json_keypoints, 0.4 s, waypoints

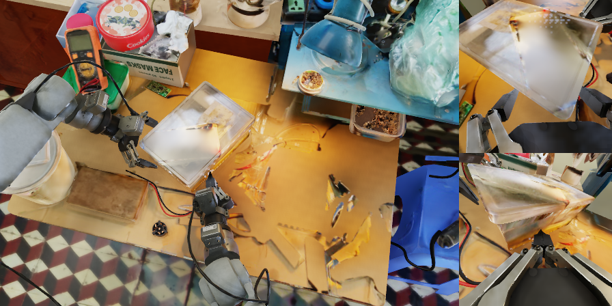R 549 21 49, 85 32 -42, 44 -87 24, 0. L 585 164 52, 7 -66 -74, -99 -14 3, 100. Camera 244 -103 992, 37 9 -93, 24 -97 0
{"right": {"points": [446.8, -16.8, 99.0, 544.7, 29.8, 46.5, 553.4, 12.4, 51.3]}, "left": {"points": [576.5, 243.4, 141.6, 525.4, 155.5, 54.0, 644.6, 172.1, 50.5]}}

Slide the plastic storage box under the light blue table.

{"right": {"points": [455.0, -62.4, 100.5, 551.4, -12.3, 48.5, 560.8, -29.3, 53.4]}, "left": {"points": [565.5, 203.0, 139.6, 514.7, 112.9, 53.9, 633.9, 129.3, 50.7]}}
